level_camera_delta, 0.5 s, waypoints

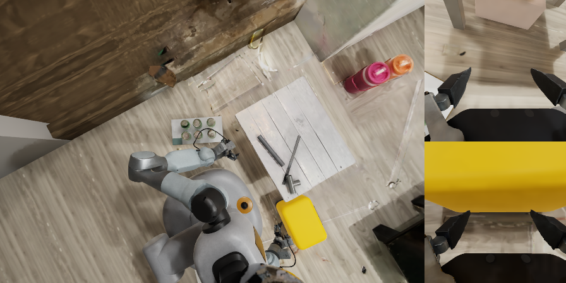R 455 1362 -490, 54 79 31, 42 7 -91, 92. L 144 1351 26, 61 77 19, 52 -21 -83, 92. Camera 1501, 0 100 5, 100 0 0

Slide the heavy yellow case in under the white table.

R523528508500501498500 L500500500500500500500
